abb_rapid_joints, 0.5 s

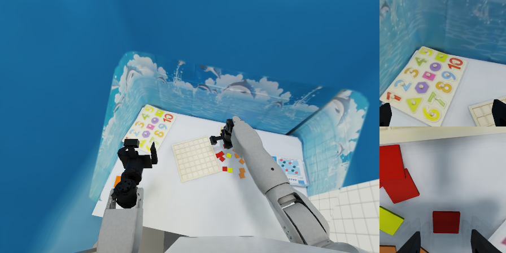R joints -16 -8 21 64 76 -5 77, 553 -151 28, -2 -1 -100, 98 18 -2, 45. L joints -32 4 3 -125 4 27 1, 438 249 294, 92 0 -39, 0 -100 -1, 89. Torso joints -112. Base. Head 0 60. Camera 162 59 913, 50 0 -87, -2 -100 -1
T_ROB_R: MoveAbsJ [-15.6,-8.3,21.3,64.1,76.2,-5.4,77.1], vmax, fine, tool0;
T_ROB_R: g_MoveTo 44.7;
T_ROB_L: MoveAbsJ [-31.7,3.7,2.9,-125.1,3.9,26.7,0.6], vmax, fine, tool0;
T_ROB_L: g_MoveTo 89.1;
Set_torso [-111.5];
Set_base [0.0,0.0,0.0];
Set_head [0.0,59.6];

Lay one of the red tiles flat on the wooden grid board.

T_ROB_R: MoveAbsJ [-15.5,-8.2,21.3,63.5,76.2,-5.4,76.3], vmax, fine, tool0;
T_ROB_R: g_MoveTo 45.6;
